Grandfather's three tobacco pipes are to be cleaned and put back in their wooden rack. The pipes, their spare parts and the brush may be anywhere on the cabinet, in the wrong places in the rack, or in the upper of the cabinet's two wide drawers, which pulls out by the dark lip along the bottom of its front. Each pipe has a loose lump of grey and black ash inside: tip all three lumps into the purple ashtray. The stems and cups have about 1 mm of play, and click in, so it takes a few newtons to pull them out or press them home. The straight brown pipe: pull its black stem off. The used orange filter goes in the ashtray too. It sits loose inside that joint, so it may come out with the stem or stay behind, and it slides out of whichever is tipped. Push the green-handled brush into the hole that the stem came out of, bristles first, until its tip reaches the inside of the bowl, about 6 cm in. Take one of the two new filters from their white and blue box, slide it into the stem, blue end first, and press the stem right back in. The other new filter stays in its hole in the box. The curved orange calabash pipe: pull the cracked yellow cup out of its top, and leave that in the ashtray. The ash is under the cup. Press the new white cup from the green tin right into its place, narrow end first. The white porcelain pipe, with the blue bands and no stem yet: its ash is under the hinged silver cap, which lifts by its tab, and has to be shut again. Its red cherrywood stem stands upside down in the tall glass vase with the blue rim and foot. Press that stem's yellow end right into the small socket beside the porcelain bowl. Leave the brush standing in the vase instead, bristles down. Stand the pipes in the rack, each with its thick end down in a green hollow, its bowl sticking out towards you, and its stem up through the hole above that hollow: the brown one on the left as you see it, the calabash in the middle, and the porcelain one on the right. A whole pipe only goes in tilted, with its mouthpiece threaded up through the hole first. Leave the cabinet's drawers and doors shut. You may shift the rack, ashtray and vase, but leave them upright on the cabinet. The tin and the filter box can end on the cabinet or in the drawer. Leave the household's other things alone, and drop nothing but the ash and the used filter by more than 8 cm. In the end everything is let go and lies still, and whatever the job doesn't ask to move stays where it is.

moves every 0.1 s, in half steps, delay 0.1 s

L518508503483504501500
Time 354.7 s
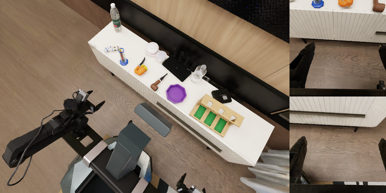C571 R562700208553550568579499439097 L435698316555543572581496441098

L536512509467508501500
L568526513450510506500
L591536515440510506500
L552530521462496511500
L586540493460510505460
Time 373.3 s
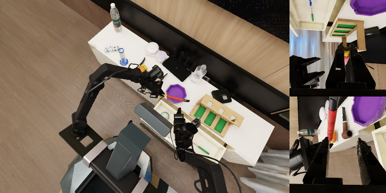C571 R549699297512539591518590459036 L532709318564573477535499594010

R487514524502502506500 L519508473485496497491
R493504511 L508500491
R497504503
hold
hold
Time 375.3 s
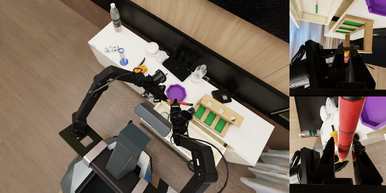C571 R547707312508539592513591460019 L536711313566570472533508594010

R501502502500500500486
R503502500500500500486
R503502500500500500486
hold
L500498500500502500520
L500498500500502500520
L497498503501500502514
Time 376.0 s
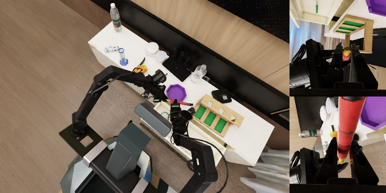C571 R547707312508539592513591460016 L536711312566570471533508594020

L495498507
L479480512
L464466520
L456462532506502498500
L456470537510504499500
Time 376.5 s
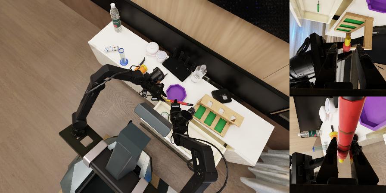C571 R547707312508539592513591460016 L532705314566569471534507594028

L447500558524514501500
L444520576536524499500
L428536595543526501529
L419538597544530502529
L409536597542528504516
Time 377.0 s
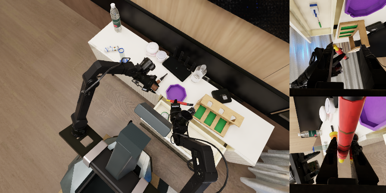C571 R547707312508539592513591460016 L519707330563575478553479582047

L408530596542526504500
L401530591541526505500
L399528588539526506500
L395528586538526507500
L393528585538526507500
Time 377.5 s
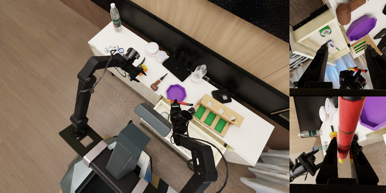C571 R547707312508539592513591460016 L496714352557581491574453549056

L393526585538526507500
L395522586538526507500
L396522588538526507500
L397520589541526508500
L398520594542524506500
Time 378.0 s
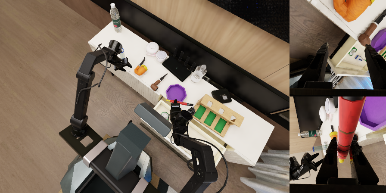C571 R547707312508539592513591460016 L472719373553585505584447506056

L400518595542526506500
L400522595542526509500
L401524597542526509500
L404524597542526509500
L402526595542526509500
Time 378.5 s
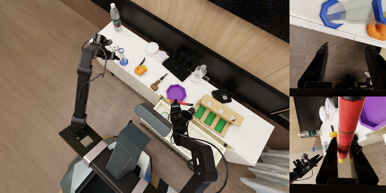C571 R547707312508539592513591460016 L449723395552582522583457463056

L402530595543528511500
L402534595544528512500
L404542591546530511500
L404546588546532511500
L423540567535524510500
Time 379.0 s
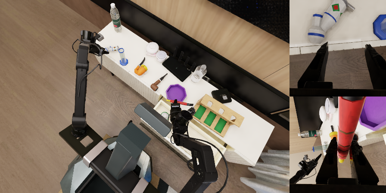C571 R547707312508539592513591460016 L428731417555574538568486428056

L442530546525514508500
L472512523514508504500
L492498512506502500500
L497496505
L495498504
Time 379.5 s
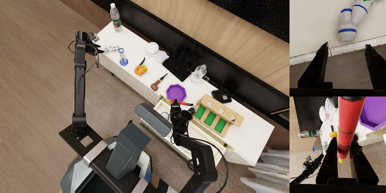C571 R547707312508539592513591460016 L419736425556571543561500421056

L496500501
L496498501
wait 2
L511514504498498501500
L525526508497494500500
L538538517
L542544522502498499500
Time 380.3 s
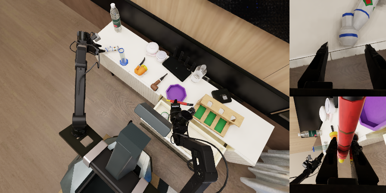C571 R547707312508539592513591460016 L422738427555571545563499423056

L528540518
L517528511498500501500
L508512506498500501460
L501502504500500500460
L498500501501500502460
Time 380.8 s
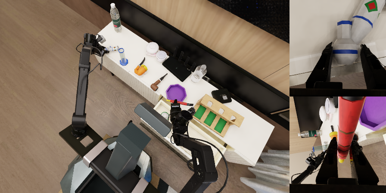C571 R547707312508539592513591460016 L427745429555571544564498423038

L498500501501500502467
L500500500500498500467
L498500501500498500467
hold
hold
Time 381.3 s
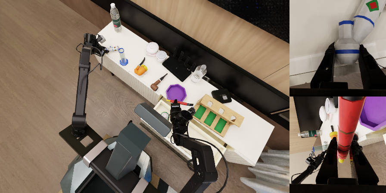C571 R547707312508539592513591460016 L427745430555571544564498423034

R497500497497506505490 L498468501
R498500494495510510490 L498434501501502502490
R496502493492514515490 L505408503507504502490
R495504491490516519490 L516396507510506499490
R495504491490516519490 L551406499517518501490
R495504491490516519490 L579414491524526503490
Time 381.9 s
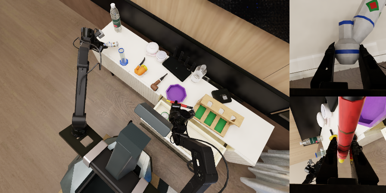C571 R547709310513547587497588453016 L429730430555570545562502421034

R495504491490518519490 L601416480525532502490
R495506491490518519490 L612414471528538502490
R495506491490516519490 L611420461528540502490
R495506491490516519490 L610426454528540502490
R495506491490518519490 L611438443530542501490
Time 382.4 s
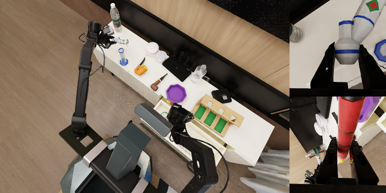C571 R547711308518558580473581448016 L452711424565562543536525410034

R495506491490516519490 L611448433528544500490
R495506491490516519490 L609462421527546498490
R497506490490518519490 L607472415527546498490
R495508491488516520490 L602488406524546498490
R495510491488516520490 L599496401523548496490
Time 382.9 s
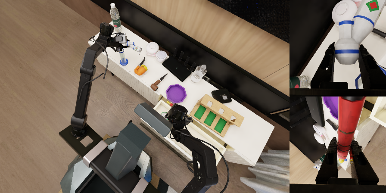C571 R546714305518568571450568447016 L478701407579553530500549413034

R498510491489518517490 L593506396522548495490
R497512490489518517490 L588514394523546493490
R497512490488516520490 L583520391522544492490
R497514490488516520490 L578524387521544490490
R497514490487516519490 L571528385522544492490
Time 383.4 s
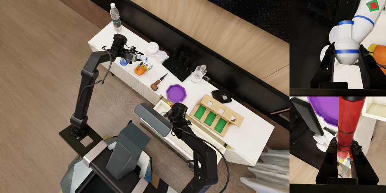C571 R545715302515577561430553451016 L500704382589546507470568433034

R497514490487516519490 L568530385522542492490
R498516491487518519490 L567528384522540489490
R499516490487518519490 L564528381524540488490
R498516491487516519490 L563526379525540487490
R499514493487516519490 L564524378527538485490
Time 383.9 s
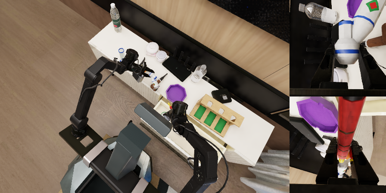C571 R544718300509585551415534459016 L517710354591539484458584465034

R495510504492510509490 L567514378530536483490
R492506515497504503490 L570506378533534480490
R489506515 L556498408527526482490
R489506512 L541494437518516485490
R492506506 L519496473509506492490
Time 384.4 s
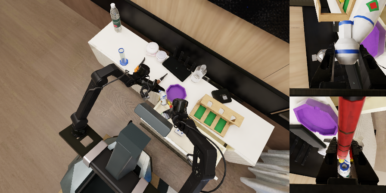C571 R543718301507588548410526464016 L532713328589533469466594500034

R494506502 L507498489
R497506500
R497504500
R497504500
R497504500
R499504498
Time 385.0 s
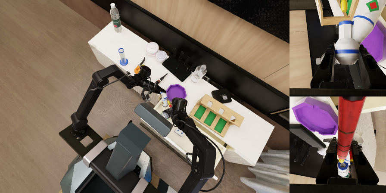C571 R543718302507588547411526464016 L533713326590532469468595503034

hold
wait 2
R495500504
R492500509501498502490
R489498515505496503490
R490498516505496503490
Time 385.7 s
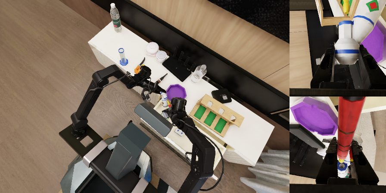C571 R542719303506588547411526464016 L533713326589532469468595503034

R490496516504498502490
R490496513504498502490
R494498508
R498498504
hold
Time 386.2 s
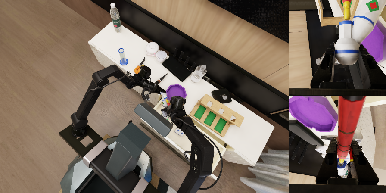C571 R540718305504587549411525463016 L533713326589532469468595503034

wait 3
R498498510
R494496515
R490496519
R487498519
R488498520
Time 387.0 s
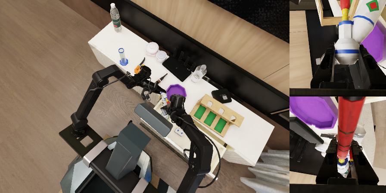C571 R539717308504587550411526462016 L533713326589532469468595503034

R490496519
R492496515
R492494515
R490494513
R492494512
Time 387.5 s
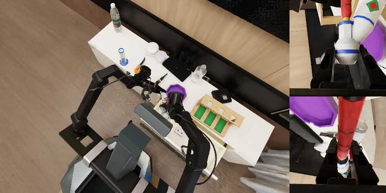C571 R538717311504587549411526462016 L533713326590532469467594503034

R492496512
R493496511
R493496511
R495498507
R495496507
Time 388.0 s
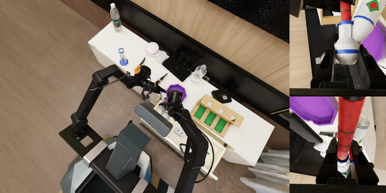C571 R537717313504587549411526462016 L533713326590532469467594503034

R497496505
R497496505
R495496507
R497496505
R497496505
R497496505
R497496505
R498496504
R497496503
R497496503
R497498503
R497498503
R497498503
R497498503
R496498501
R497498503
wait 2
R497498500500500500520
R497496500500500500520
R499496496500500500515
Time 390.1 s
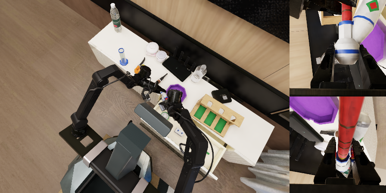C571 R536716314504586551411526463025 L533712325589532468468595503034

R508506485493500498500 L497502515
R511488470492500496500 L492502522488486502490
R509468455492500496500 L492504525474476503490
R508452457499504496500 L489508525461466504490
R509452464505506496500 L487510522451460504490
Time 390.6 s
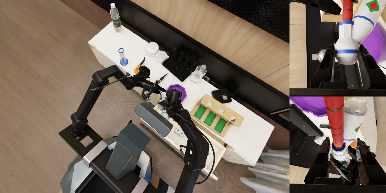C571 R535710313503585553410526464034 L533712327592528473467593486034

R502470472523518493467 L486512520450458503490
R499486477539532491467 L486510517450458503490
R495512470540536492480 L486510517450460503490
R497532469537538495500 L487508516449460501490
R498554486536542496500 L487506519449458501490
